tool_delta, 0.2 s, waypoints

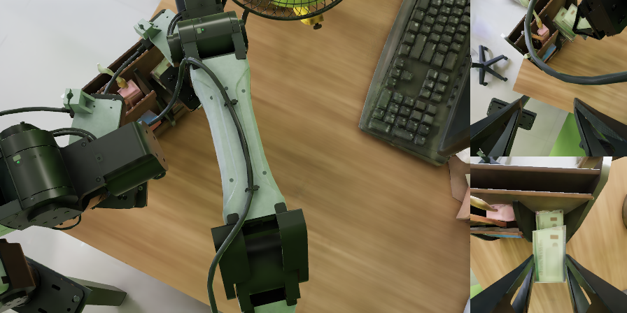R -66 824 342, -21 96 19, 68 1 73, 47. L -165 731 177, 2 94 33, 100 0 -5, 77. Camera 947, 0 97 26, 100 0 0

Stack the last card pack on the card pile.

R511498498501505499495 L500500500500500499501
